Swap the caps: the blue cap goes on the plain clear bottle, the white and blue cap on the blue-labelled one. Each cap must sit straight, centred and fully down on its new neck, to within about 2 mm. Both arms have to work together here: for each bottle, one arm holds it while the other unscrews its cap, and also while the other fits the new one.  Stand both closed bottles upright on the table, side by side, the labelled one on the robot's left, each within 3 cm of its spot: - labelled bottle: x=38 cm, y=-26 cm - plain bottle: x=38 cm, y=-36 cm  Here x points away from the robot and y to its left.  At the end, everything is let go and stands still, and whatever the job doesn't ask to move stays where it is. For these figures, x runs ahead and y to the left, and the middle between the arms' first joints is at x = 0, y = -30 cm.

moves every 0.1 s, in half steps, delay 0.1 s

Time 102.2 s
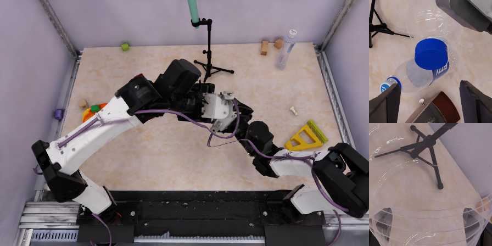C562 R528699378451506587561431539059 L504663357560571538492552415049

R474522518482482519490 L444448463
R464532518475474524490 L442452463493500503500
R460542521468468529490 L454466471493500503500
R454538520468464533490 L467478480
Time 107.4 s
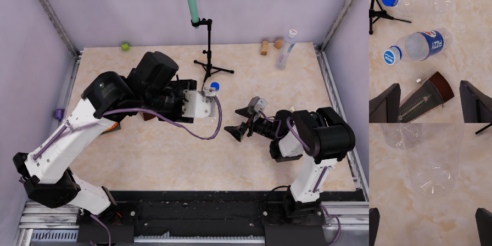C562 R533722378416510553554502584080 L495654351559572536492550414049

hold
R501498504
R501498504
hold
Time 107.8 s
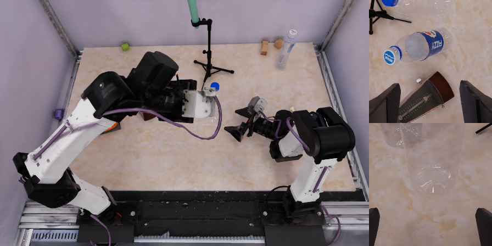C562 R533722377416510553554502584080 L495654351559572536492550414049

hold
hold
hold
hold
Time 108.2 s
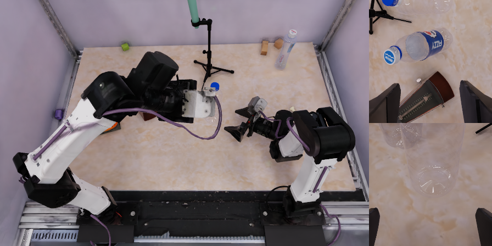C562 R533722377416510553554502584080 L495654351559572536492550414049

hold
hold
hold
hold
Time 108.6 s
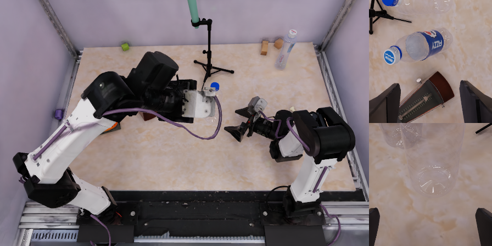C562 R533722377416510553554502584080 L495654351559572536492550414049

done
